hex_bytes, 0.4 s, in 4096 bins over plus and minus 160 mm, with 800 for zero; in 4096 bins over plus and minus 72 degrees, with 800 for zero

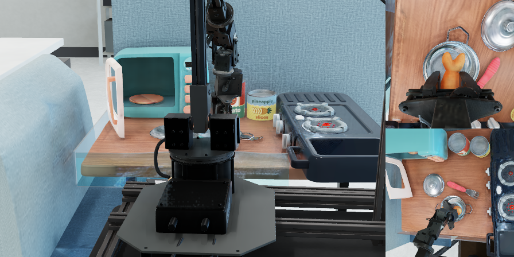R 51 323 1117, -3 99 14, -16 -15 98, 28. Camera 385, 0 29 96, 100 0 0

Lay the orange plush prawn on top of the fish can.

7F98048358007FC808124
